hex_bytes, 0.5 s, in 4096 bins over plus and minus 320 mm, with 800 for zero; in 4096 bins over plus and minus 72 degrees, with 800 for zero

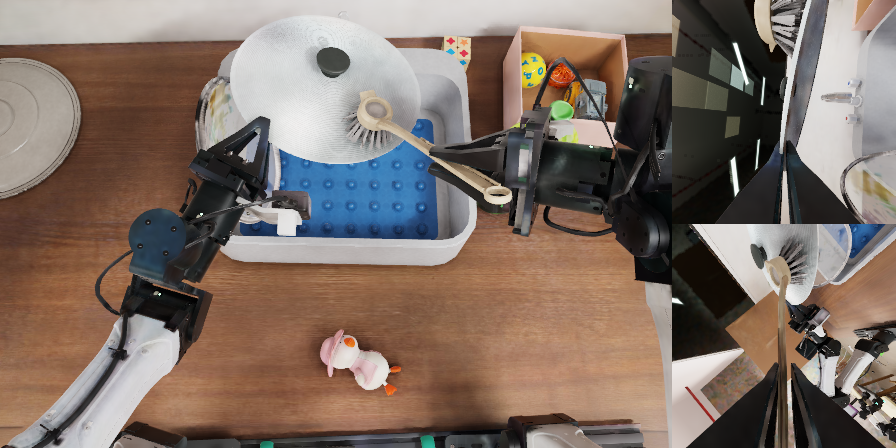R 102 468 245, -90 31 30, 3 74 -68, 14. L -84 575 342, 46 -15 87, 8 99 13, 4. Camera 894, 1 93 36, 100 -1 0

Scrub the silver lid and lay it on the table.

A6D67B9327F6894905FFF7F48048017FA7F3807FFF
